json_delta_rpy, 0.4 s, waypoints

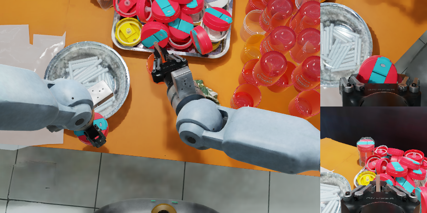R 560 32 183, 75 35 -56, 41 -91 -1, 9. L 350 194 125, 1 0 -100, -78 -63 -1, 81. Camera 171 4 1228, 22 1 -98, 5 -100 0

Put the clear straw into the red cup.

{"right": {"position": {"x": -3.3, "y": -0.2, "z": -53.4}, "rotation": {"roll": -0.1, "pitch": 0.1, "yaw": 0.0}, "grip": 0.00}, "left": {"position": {"x": -0.7, "y": -0.1, "z": 0.3}, "rotation": {"roll": 0.1, "pitch": -0.1, "yaw": -0.1}, "grip": 0.66}}
